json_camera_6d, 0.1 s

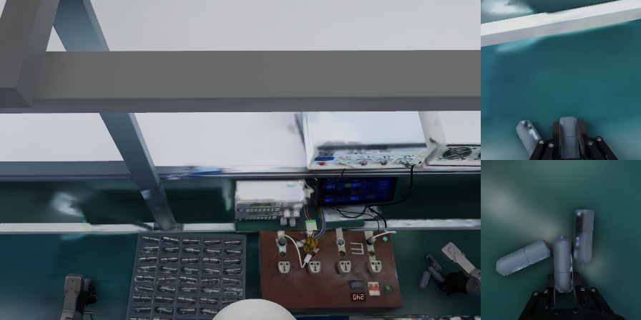R 646 385 1311, -20 15 97, 79 -56 25, 21. L -484 393 1287, -7 -40 91, 99 9 12, 20. Camera 1351, 1 -46 -89
{"right": {"position": [0.646, 0.385, 1.311], "rotation": [-0.581, -0.814, 0.002, 0.789, -0.562, 0.247], "gripper": 0.021}, "left": {"position": [-0.484, 0.393, 1.287], "rotation": [0.133, -0.911, -0.390, 0.988, 0.092, 0.120], "gripper": 0.020}}

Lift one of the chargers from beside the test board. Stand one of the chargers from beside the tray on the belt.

{"right": {"position": [0.646, 0.381, 1.303], "rotation": [-0.581, -0.814, 0.002, 0.789, -0.563, 0.248], "gripper": 0.007}, "left": {"position": [-0.484, 0.389, 1.278], "rotation": [0.132, -0.912, -0.389, 0.989, 0.092, 0.120], "gripper": 0.009}}
